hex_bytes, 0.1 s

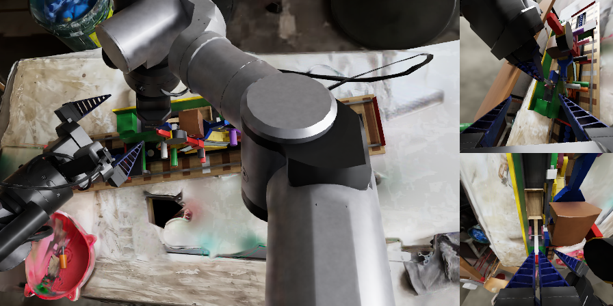R -270 722 288, -27 96 -2, 10 1 -100, 8. L -319 710 270, 55 41 72, 38 64 -66, 102. Camera 855, -16 95 27, 99 17 0

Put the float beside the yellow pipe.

8037F68008077FC816CD6800800800800800800001
